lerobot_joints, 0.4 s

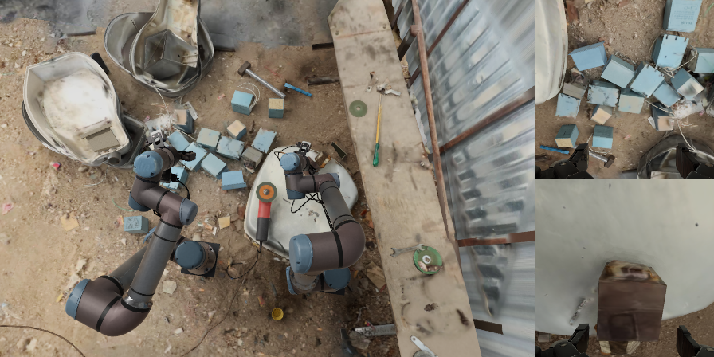R joints 104 -80 122 -148 -114 53, 509 -158 119, 34 -34 -88, 67 74 -3, 88. L joints 73 -127 111 -103 -81 -14, 375 376 431, 50 0 -87, 0 100 0, 88. Camera -58 -27 1615, 30 4 -95, 13 -99 0
{"right_j1.pos": 104.1, "right_j2.pos": -79.7, "right_j3.pos": 121.6, "right_j4.pos": -147.7, "right_j5.pos": -113.8, "right_j6.pos": 53.0, "right_grip.pos": 100, "left_j1.pos": 72.9, "left_j2.pos": -127.0, "left_j3.pos": 111.4, "left_j4.pos": -102.9, "left_j5.pos": -81.4, "left_j6.pos": -14.2, "left_grip.pos": 100}

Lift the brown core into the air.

{"right_j1.pos": 103.3, "right_j2.pos": -77.0, "right_j3.pos": 121.6, "right_j4.pos": -149.9, "right_j5.pos": -113.9, "right_j6.pos": 53.4, "right_grip.pos": 100, "left_j1.pos": 72.9, "left_j2.pos": -127.0, "left_j3.pos": 111.4, "left_j4.pos": -102.9, "left_j5.pos": -81.4, "left_j6.pos": -14.2, "left_grip.pos": 100}
